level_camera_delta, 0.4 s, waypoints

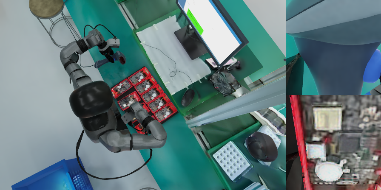R -29 1093 143, 0 100 0, -58 0 82, 63. L -170 1030 453, 40 86 -32, 12 -39 -91, 53. Camera 1114, 0 97 22, 100 0 0

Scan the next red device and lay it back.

R493464499501500501459 L500500500500500500459
